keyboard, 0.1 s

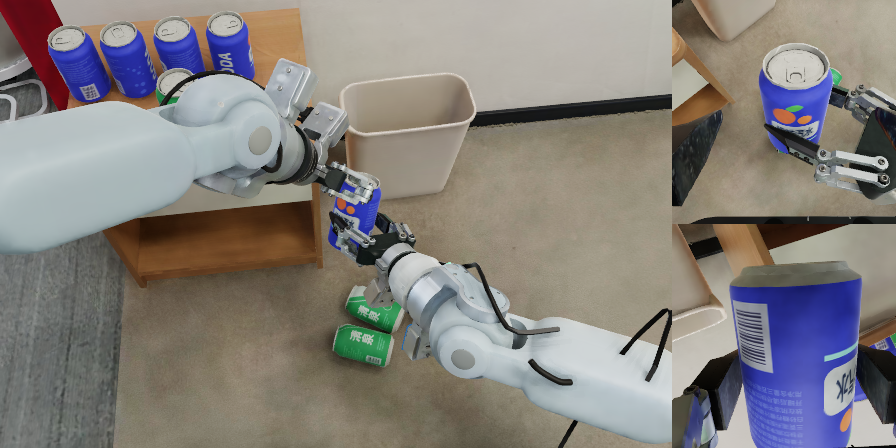R 24 781 478, -46 38 81, -87 -37 -33, 65. L 8 686 468, 37 86 36, 83 -13 -54, 95. Camera 1193, 0 86 51, 100 0 0

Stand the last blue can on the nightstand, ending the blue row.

R> x41
